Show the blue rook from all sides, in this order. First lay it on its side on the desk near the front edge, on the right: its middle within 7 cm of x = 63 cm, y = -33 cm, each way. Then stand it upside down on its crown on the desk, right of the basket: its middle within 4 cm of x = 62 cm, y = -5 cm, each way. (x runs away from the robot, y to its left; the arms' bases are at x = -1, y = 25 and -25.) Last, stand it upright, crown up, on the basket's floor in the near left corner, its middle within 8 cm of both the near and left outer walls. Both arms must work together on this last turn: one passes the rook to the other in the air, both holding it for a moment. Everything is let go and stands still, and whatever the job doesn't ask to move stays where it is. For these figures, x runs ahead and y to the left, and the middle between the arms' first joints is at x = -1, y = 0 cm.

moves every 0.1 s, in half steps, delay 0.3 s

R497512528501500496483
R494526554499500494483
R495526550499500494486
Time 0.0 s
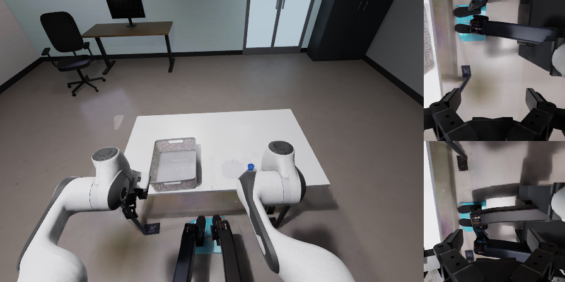C546 R549690347502600501502501400085e548624227 L421691344499600501504501400085e425625224

R495522550499500494495
R497516550501500492500
R492530566500500490500
R497526550499502494500
R500518545501502492500
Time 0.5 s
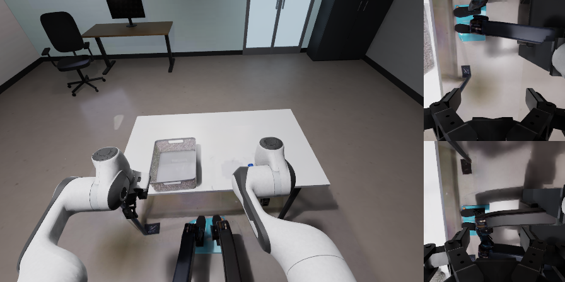C546 R548695357507600502502502400068e548620237 L421691344499600501504501400085e425625224

R497516548502500490500
R491532568500500490500
R495526550497500493500
R501518547499500494500
R497518550502500490500
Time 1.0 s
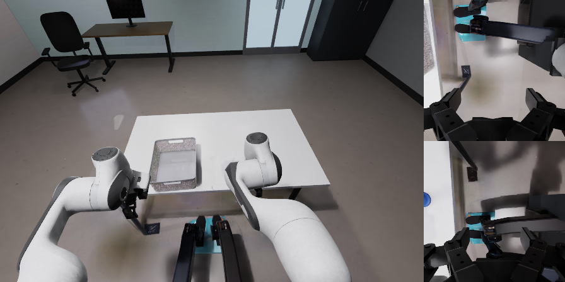C546 R546702371514599502502502400068e546616251 L421691344499600501504501400085e425625224

R493534568500500488500
R497526548500500492500
R500516545500502492500
R499516549500502490500
R491536568498500487500
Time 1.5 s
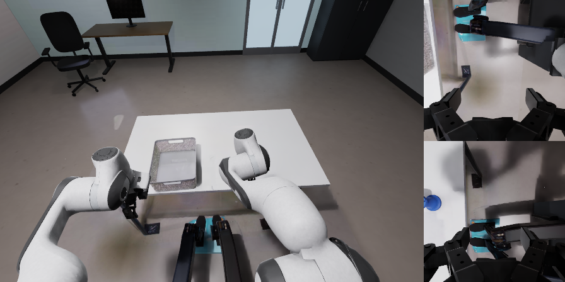C546 R544709385521598501502501400068e546615269 L421691344499600501504501400085e425625224

R497528550499500494500
R500518545501500492500
R499518549502500488500
R496536566499500486500
R497530548498500491500
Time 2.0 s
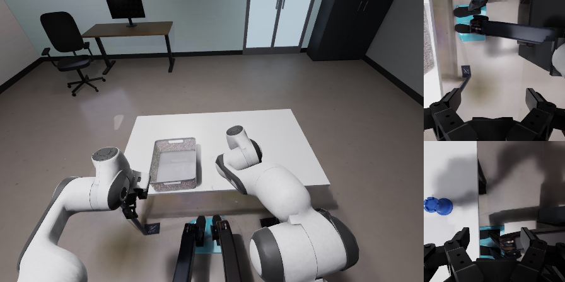C546 R544715397528596501502501400068e546617285 L421691344499600501504501400085e425625224

R502518543500502490500
R499518547503502486500
R496538564499500484500
R499532549498500489500
R506520544500502488500
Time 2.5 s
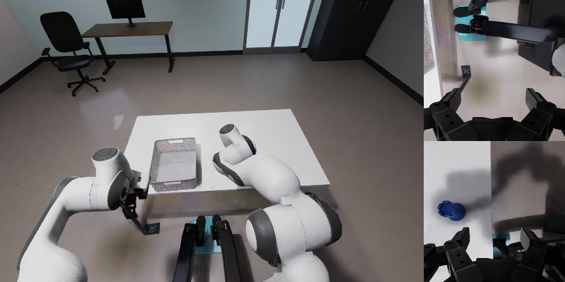C546 R543721409537593502502501400068e545622298 L421691344499600501504501400085e425625224

R505520548501500484500
R500542563500500480500
R499534547501500486500
R507520538501500486500
R510512532501500482500
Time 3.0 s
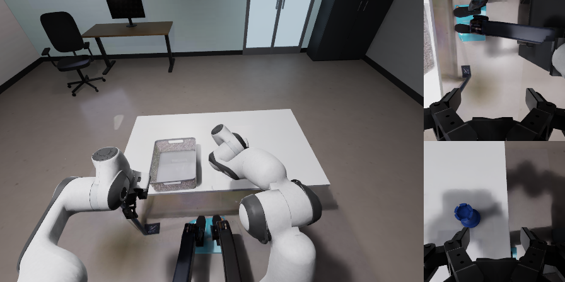C546 R543730422549587501502500400068e543630312 L421691344499600501504501400085e425625224

R507528538499502482500
R504532533499502486500
R505508519500500492500
R508504514502500490500
R509512508500500488500
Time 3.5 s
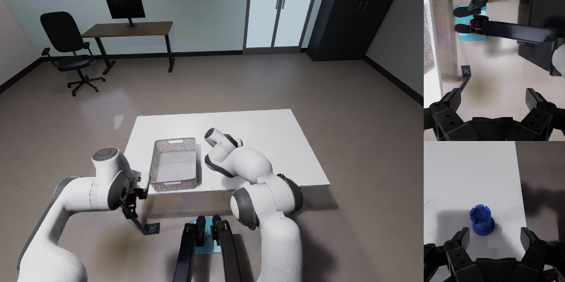C546 R544738431561579501502500400068e538641324 L421691344499600501504501400085e425625224

R508518510501500486500
R506514511500500488500
R508506510500500490500
R508508510500502490500
R508512510502500490500
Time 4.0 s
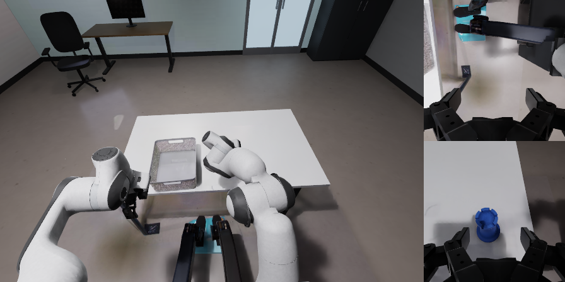C546 R546741434568573501502500400068e536646328 L421691344499600501504501400085e425625224

R505508507501500492500
hold
hold
hold
hold
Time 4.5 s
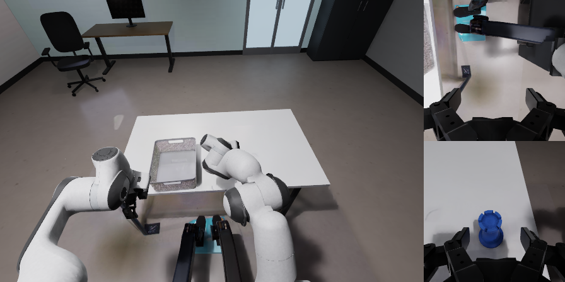C546 R548743436573568502502500400068e534650330 L421691344499600501504501400085e425625224

hold
R512524502
R526548505
R533562508
R527550507
R515528505
R509522504
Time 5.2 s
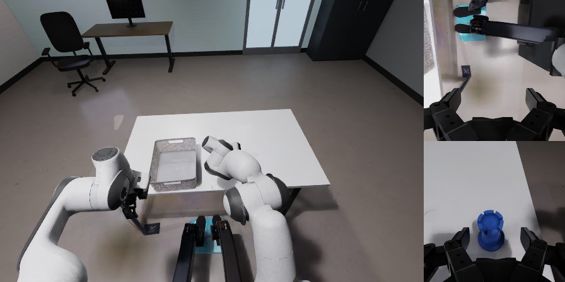C546 R551749436573568501502500400068e534652332 L421691344499600501504501400085e425625224

R511524504
R513524505
R509516504
R507512503
R506512503
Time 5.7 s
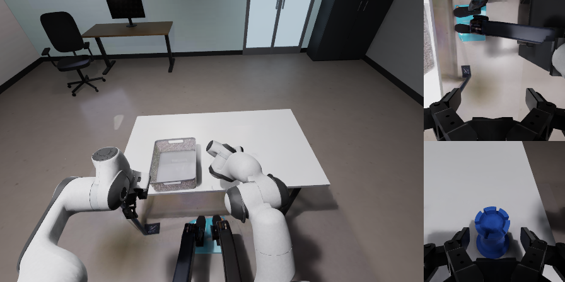C546 R556757437573568501502500400068e535656335 L421691344499600501504501400085e425625224

R507514503
R507514503
R506510503
R502504502
hold
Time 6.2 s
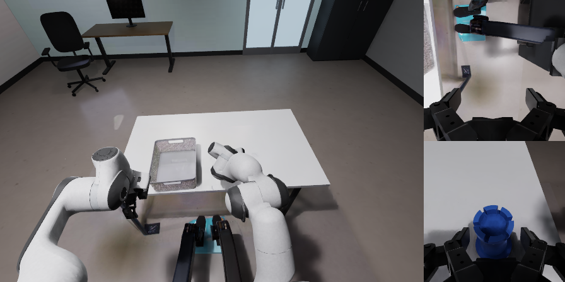C546 R558761437573568501502500400068e536658336 L421691344499600501504501400085e425625224

hold
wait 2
R500500502500500500460
R500500500500500500460
R500500500500500500460
R500500500500500500460
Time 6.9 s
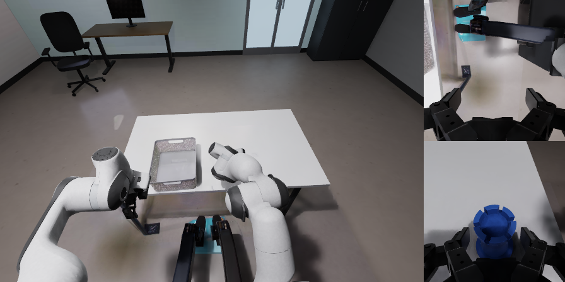C546 R558761438573568501502500400068e536658336 L421691344499600501504501400085e425625224

R500500500500500500460
R500500500500500500461
R498504498500500502466
R498504498500500502466
R498486500498500510466
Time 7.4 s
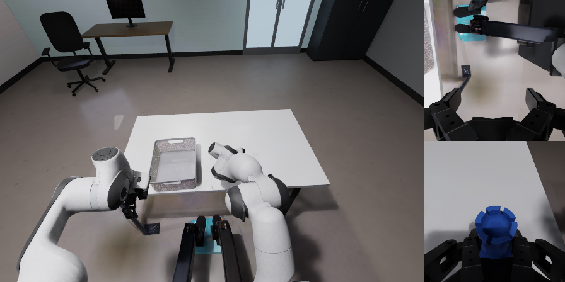C546 R558761438574568502502500400034e536658336 L421691344499600501504501400085e425625224

R498468500496498520490
R500452498496498532490
R505446497498498534490
R503460496497496536490
R501470496495496536490
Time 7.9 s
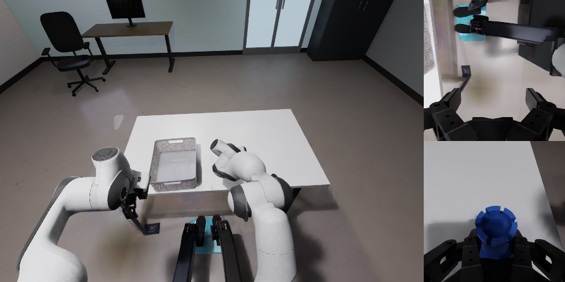C546 R557758438566575501502499400034e539655334 L421691344499600501504501400085e425625224

R501474494495496538490
R503474494495496538490
R503480493495496538490
R501486492495496536490
R501488494497496536490
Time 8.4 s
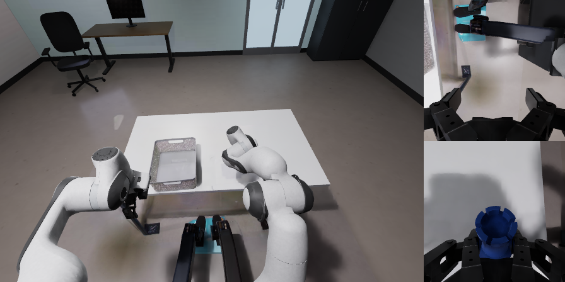C546 R558749438538593500506497400034e550645328 L421691344499600501504501400085e425625224

R501490492497496538490
R502494488495496538490
R502498488495496538490
R498502489495496538490
R500502492497496538490
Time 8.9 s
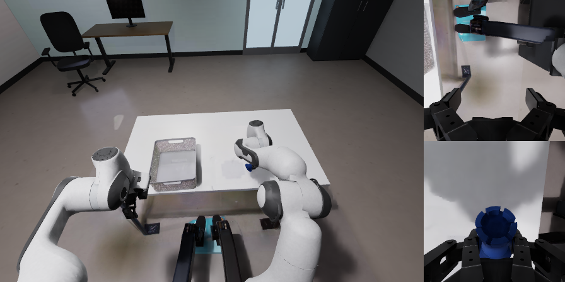C546 R559747436504600497509497400034e561643325 L421691344499600501504501400085e425625224

R504506491497496536490
R502510490495496536490
R500514490495496538490
R500514492497494538490
R502518490497494538490
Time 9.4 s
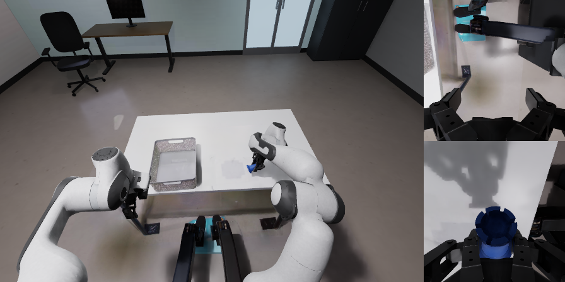C546 R559749433471595493513497401034e572646325 L421691344499600501504501400085e425625224

R500522490495496538490
R499526494497496536490
R501528494498496534490
R501524496498496522490
R500522500500498512490
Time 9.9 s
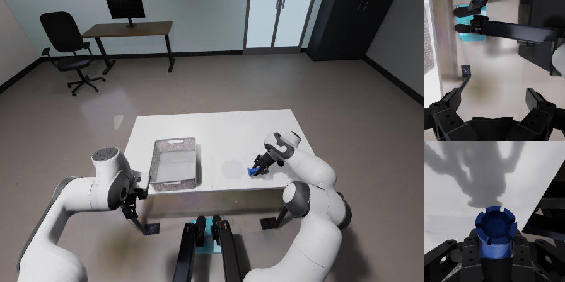C546 R559755430440579489517498401034e583656327 L421691344499600501504501400085e425625224

R495514503501498506490
R496510501499498506490
R502512500
R502512500499498504490
R500510498501498504490
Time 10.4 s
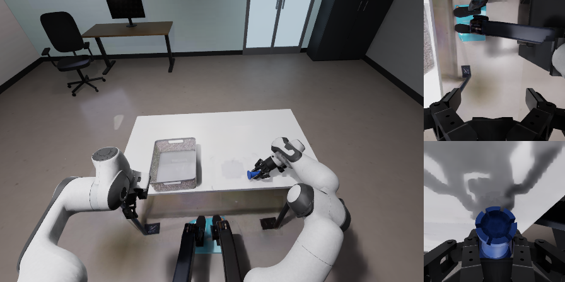C546 R559761429429569487518500402034e589666329 L421691344499600501504501400085e425625224

R500510498501498506490
R500508500
R502506500
R502506500
R502506500
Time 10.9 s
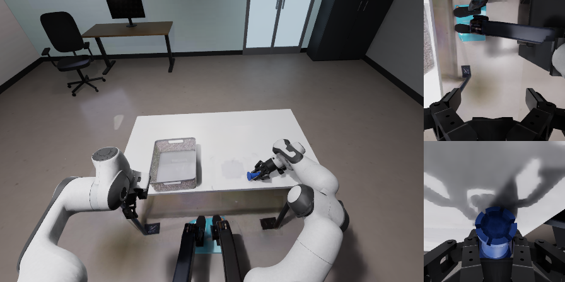C546 R559764429426566487518500402034e590670330 L421691344499600501504501400085e425625224

R502506500
R502506500
R502506500
R502506500
R502506500
R502506500
R502506500
R502506500
R502506498
R502506498
R502504500500498498536
R502500500500498498536
R502500498498500498536
R498496500500500502529
R500494500500500502521
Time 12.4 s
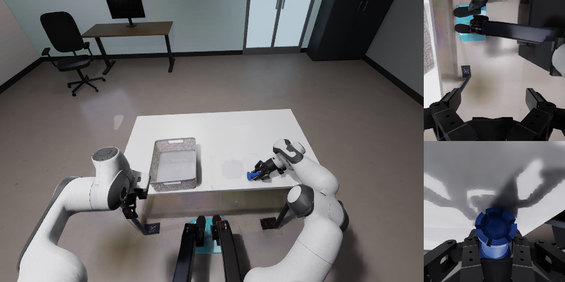C546 R560765428426566486519500402037e590670330 L421691344499600501504501400085e425625224

R498494500500500502513
R504482501501500492505
R508472501503500484500
R508470500506500471500
R505480497507500465500
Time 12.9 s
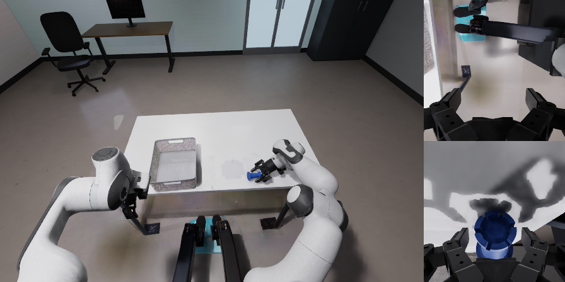C546 R560765429426566486519500402070e589669330 L421691344499600501504501400085e425625224

R503488496507500461500
R503486496505500462500
R505486497507500463500
R505486497507500465500
R503490494507500463500
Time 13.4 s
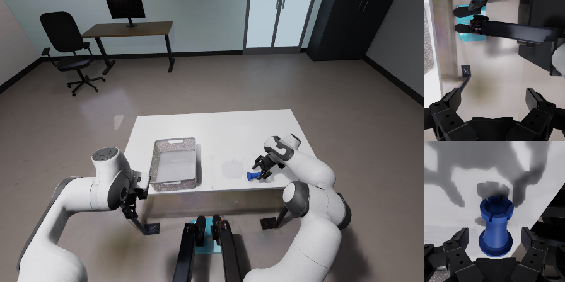C546 R562759429448585490519500402070e582655327 L421691344499600501504501400085e425625224

R503488496507500463500
R498490498507502463500
R499490496507502463500
R499492496507500463500
R497490495507500463500
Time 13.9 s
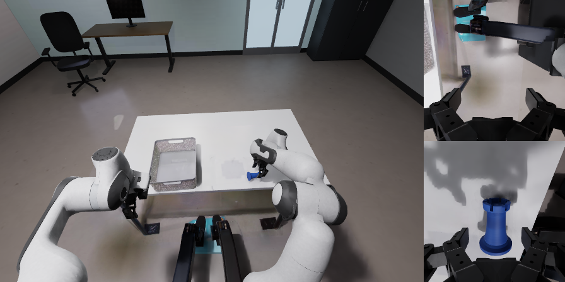C546 R562755430478598496519500402070e570644323 L421691344499600501504501400085e425625224

R497492495507502463500
R497492495507502461500
R495494495507500461500
R493494497507500463500
R493494497507500465500
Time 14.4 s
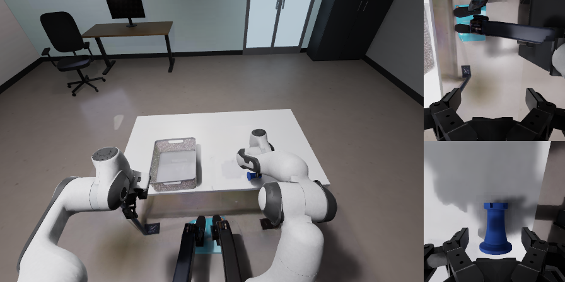C546 R561752429512599502519500402070e559638321 L421691344499600501504501400085e425625224

R494494497507500465500
R496496497504502476500
R494498497504502480500
R500498498504500478500
R496498499503500484500
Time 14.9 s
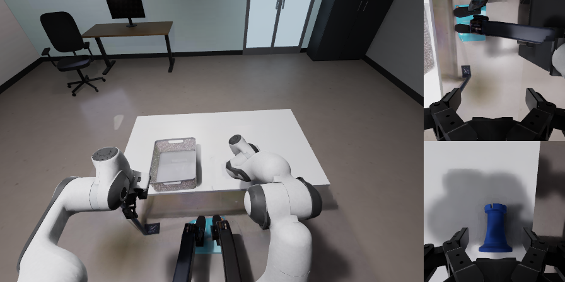C546 R559751429542590508519500402070e548637321 L421691344499600501504501400085e425625224

R492500499
R508498501
R508500500
hold
hold
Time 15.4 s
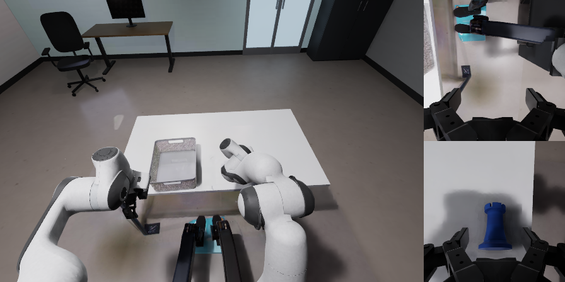C546 R558751428552585510518500402070e544637321 L421691344499600501504501400085e425625224

hold
hold
hold
hold
hold
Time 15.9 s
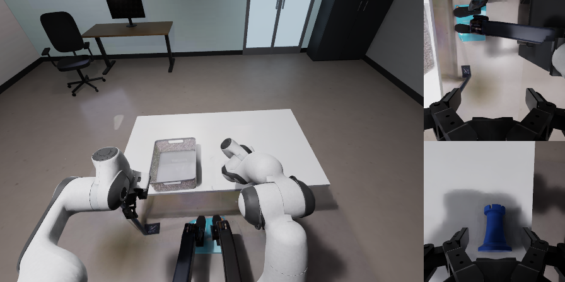C546 R558751428552585510519500402070e545637321 L421691344499600501504501400085e425625224

R510522502
R520540504
R523548506
R513526507
R507512507
R507514505
R512524502
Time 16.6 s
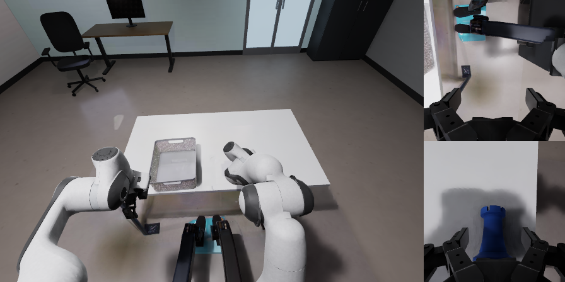C546 R562758428551585509518499402070e546640324 L421691344499600501504501400085e425625224

R511520506
R509512506
R507510505
R505516505
R507516505
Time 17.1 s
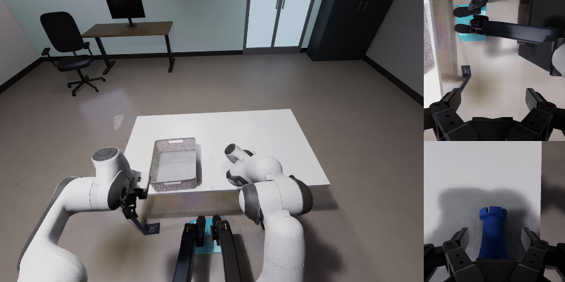C546 R563762429552585509518500402070e546642326 L421691344499600501504501400085e425625224

R507510505
R503504505
hold
hold
hold
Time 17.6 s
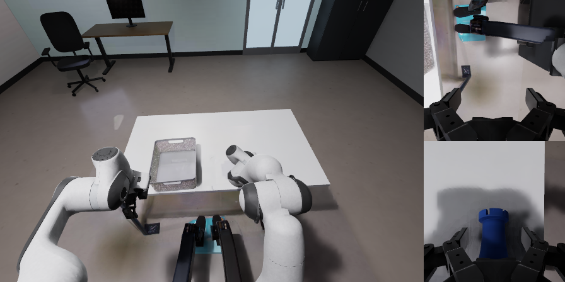C546 R565765429552585509518500402070e546644327 L421691344499600501504501400085e425625224

hold
hold
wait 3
R500500500500500500460
R500498500500500500460
R500498500500500500460
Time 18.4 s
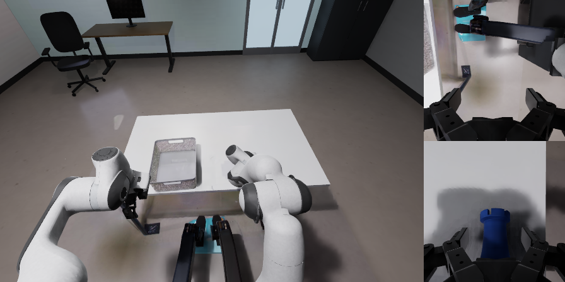C546 R565765429552585510518500402070e546644327 L421691344499600501504501400085e425625224

R500500498500500500460
R500500498500498500460
R500500498500498500460
R500500500500500500467
R500498500500500500470
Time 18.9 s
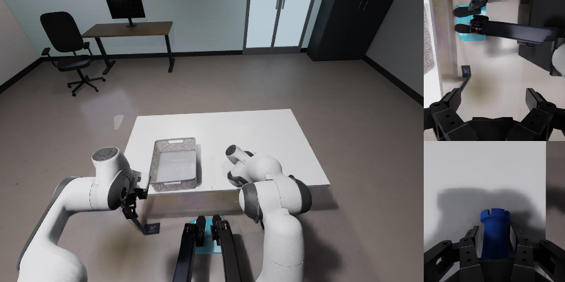C546 R565765430552585510519500402037e546644327 L421691344499600501504501400085e425625224

R496478499500500508470
R492458500499502518470
R482446499496502530490
R472452497496502534490
R454466495495502536490
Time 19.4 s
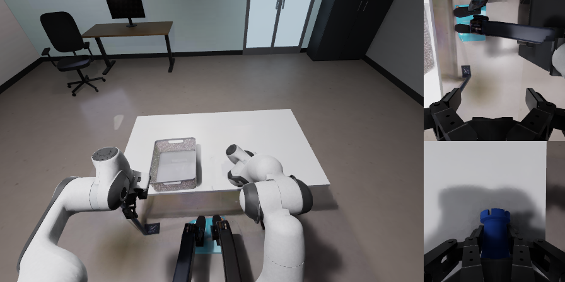C546 R564762430549587510518501402029e547643326 L421691344499600501504501400085e425625224

R447470498495504538490
R439474499495504538490
R437476498495502536490
R429484497495502536490
R425486496495502536490
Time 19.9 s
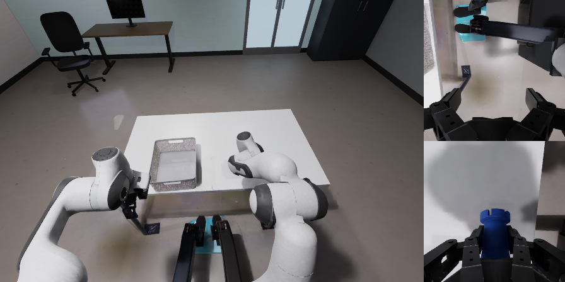C546 R554751430520598506515503401029e553637320 L421691344499600501504501400085e425625224

R458492498496502522490
R456496498496502522490
R440500497497502528490
R447498500498500524490
R451500499498502522490
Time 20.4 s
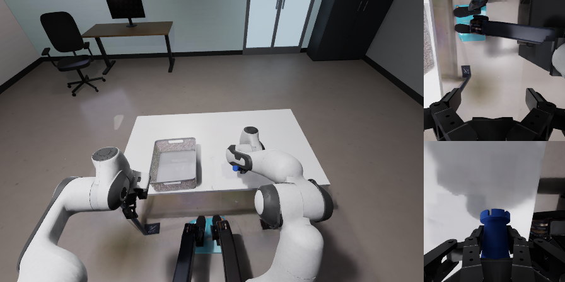C546 R539747429493600502511503401029e556636319 L421691344499600501504501400085e425625224

R438502496497504528490
R448502496498502524490
R452506497500502524490
R440508495498502530490
R450510497500502524490
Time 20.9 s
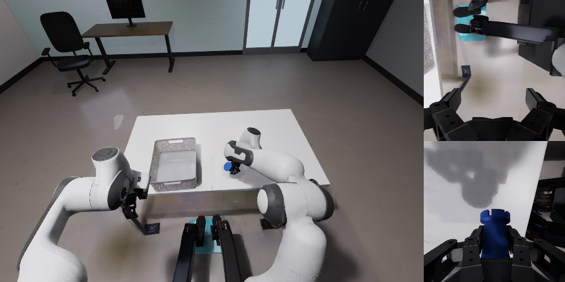C546 R523747428471596500508503400029e558637320 L421691344499600501504501400085e425625224

R454514495498502522490
R444512494496502530490
R434524492497502538490
R444532496497504538490
R470520496500504522490
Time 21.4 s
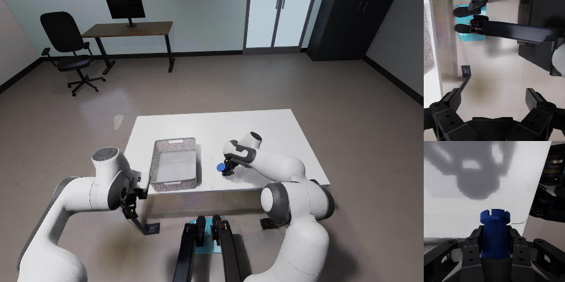C546 R510748426450587499506502400029e562640323 L421691344499600501504501400085e425625224

R476518498500502520490
R472518497498502522490
R476524496498502522490
R493528503500502512490
R493516503501502506490
